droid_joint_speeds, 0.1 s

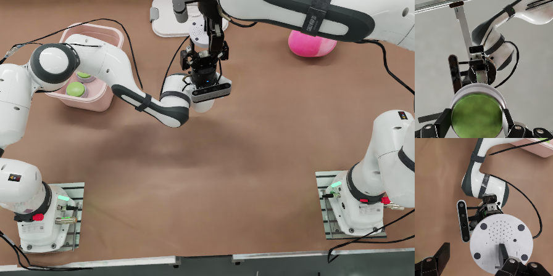R joints 87 -4 -28 -92 0 92 -37, 290 -53 496, 0 6 -100, 99 11 1, 65. L joints -11 75 -57 -96 -105 59 -68, 321 -41 460, 1 -4 100, 25 -97 -5, 66. Camera -272 -23 1195, 39 -1 -92, -5 -100 -1

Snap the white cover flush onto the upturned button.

[0.00, 0.04, 0.00, 0.19, 0.01, -0.16, 0.00, 0.24, 0.00, 0.00, 0.00, 0.00, 0.00, 0.00, 0.00, 0.67]
